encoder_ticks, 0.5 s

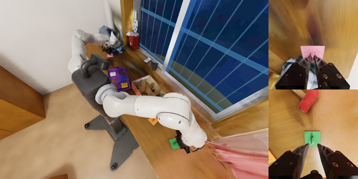R joints 60 -37 -137 -88 137 29 18, 189 -595 70, 0 0 -100, -49 -87 0, 30. L joints -29 -33 69 -64 8 -22 -41, 473 591 122, 20 32 -93, -85 53 0, 7. Camera -110 -435 913, 41 40 -82, 70 -71 0
2727,1627,490,1050,3610,2373,2247,30,1713,1673,2829,1322,2134,1794,1578,7

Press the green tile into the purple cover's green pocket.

2671,1684,556,1084,3603,2364,2210,30,1713,1673,2829,1322,2134,1794,1578,0
